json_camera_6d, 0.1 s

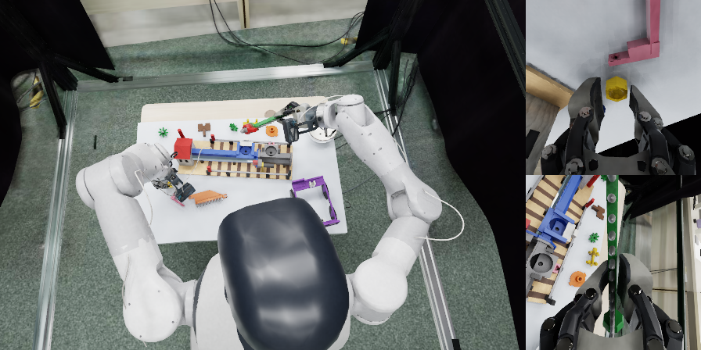R 46 -190 1104, -87 -5 49, -17 -90 -40, 9. L -354 33 1283, -3 33 94, -70 67 -25, 29. Camera 1235, 0 -34 -94
{"right": {"position": [0.046, -0.190, 1.104], "rotation": [-0.461, 0.436, -0.773, -0.173, -0.899, -0.403], "gripper": 0.009}, "left": {"position": [-0.354, 0.033, 1.283], "rotation": [0.713, 0.668, -0.214, -0.701, 0.667, -0.253], "gripper": 0.029}}

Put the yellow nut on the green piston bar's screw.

{"right": {"position": [0.046, -0.190, 1.104], "rotation": [-0.461, 0.435, -0.773, -0.172, -0.899, -0.403], "gripper": 0.000}, "left": {"position": [-0.354, 0.033, 1.284], "rotation": [0.713, 0.668, -0.214, -0.701, 0.666, -0.254], "gripper": 0.000}}
